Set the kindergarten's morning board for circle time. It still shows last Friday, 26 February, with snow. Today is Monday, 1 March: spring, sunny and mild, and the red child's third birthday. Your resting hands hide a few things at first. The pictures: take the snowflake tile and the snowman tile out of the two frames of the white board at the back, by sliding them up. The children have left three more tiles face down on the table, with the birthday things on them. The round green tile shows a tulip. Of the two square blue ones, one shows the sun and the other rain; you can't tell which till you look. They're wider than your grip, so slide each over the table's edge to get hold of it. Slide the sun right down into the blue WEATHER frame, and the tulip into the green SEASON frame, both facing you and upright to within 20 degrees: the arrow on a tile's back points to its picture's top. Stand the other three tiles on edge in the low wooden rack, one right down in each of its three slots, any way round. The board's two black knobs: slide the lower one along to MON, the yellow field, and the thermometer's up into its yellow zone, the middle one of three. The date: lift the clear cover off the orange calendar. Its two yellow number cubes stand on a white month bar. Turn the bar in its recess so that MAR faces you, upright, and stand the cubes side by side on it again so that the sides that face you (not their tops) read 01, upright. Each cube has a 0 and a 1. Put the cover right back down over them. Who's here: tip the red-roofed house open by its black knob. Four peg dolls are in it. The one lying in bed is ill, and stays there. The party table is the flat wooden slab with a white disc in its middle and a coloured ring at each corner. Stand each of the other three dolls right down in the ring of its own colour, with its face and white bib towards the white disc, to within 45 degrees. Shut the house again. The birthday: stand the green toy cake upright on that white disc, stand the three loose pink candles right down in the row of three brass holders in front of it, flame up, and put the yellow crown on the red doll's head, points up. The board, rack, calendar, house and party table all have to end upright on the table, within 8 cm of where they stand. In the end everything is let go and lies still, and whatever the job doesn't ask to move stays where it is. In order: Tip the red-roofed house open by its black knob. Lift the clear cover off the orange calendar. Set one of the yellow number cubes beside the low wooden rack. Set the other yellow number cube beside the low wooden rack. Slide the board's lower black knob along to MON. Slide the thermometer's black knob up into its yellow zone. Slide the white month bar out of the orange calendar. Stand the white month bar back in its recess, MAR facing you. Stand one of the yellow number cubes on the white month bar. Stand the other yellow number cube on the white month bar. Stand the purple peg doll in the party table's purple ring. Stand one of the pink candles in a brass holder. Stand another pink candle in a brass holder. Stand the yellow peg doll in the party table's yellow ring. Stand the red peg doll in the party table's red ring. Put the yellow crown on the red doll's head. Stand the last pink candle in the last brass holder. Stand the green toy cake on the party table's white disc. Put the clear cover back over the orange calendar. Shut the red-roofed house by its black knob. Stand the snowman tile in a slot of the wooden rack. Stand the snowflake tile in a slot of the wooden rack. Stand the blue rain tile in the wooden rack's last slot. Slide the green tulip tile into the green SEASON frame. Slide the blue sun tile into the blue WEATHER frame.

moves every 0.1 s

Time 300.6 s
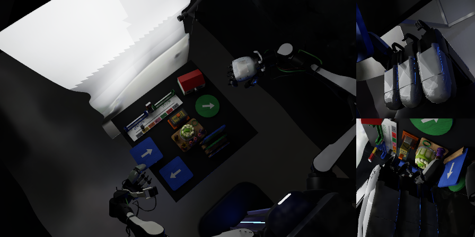C573 R566806379496579439600500494025 L462837297506499600508600501006

L525470509502505488498
L527472509502505488498
L528473510503505488498
L528474510503505487498
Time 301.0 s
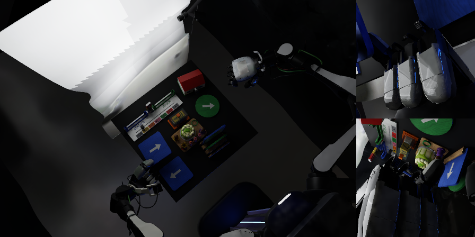C573 R566806379496579439600500494025 L471826301512495599524597502006

L529475510502506487498
L529475510502506487498
L528476510503505487498
L529478510503506487498
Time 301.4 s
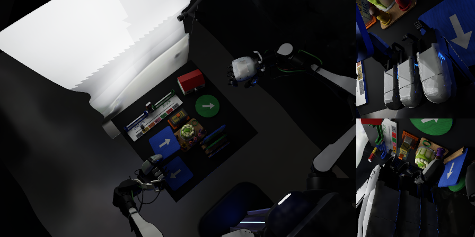C573 R566806379496579439600500494025 L482817305517490598541591502006

L532479511502506487498
L533480512502506486498
R497494496498499502500 L534478512503507486498
R494489491497499503500 L534478512503506485498
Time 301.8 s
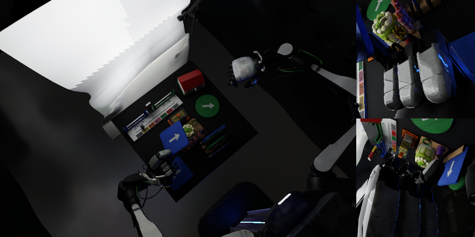C573 R565805378496578438600501494025 L492809308520485597556583501006

R493487490498499503500 L532479511503506486498
R490481486497499505500 L531481510502506487498
R488475482495499506500 L530482510502506487498
R486471479494499508500 L531481511502506487498
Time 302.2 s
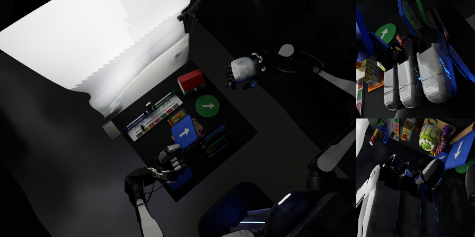C573 R561797372492573432600507495025 L502802312523479595570572499006

R490481487497499506500 L522488507502504492498
R490482486497500505500 L522488507502504492498
R488479481495500506500 L525486508502505489498
R484474477494499509500 L530482510502506487498
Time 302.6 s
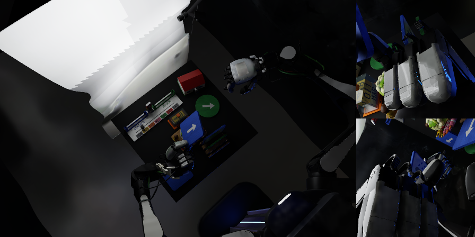C573 R556789365487568428599514495025 L509797315524474594578562497006

R489483485496499506500 L524489507502505491498
R490484484495499505500 L523490506502504491498
R487480480493499506500 L524489507502505489498
R484476476493499508500 L529487508502506487498
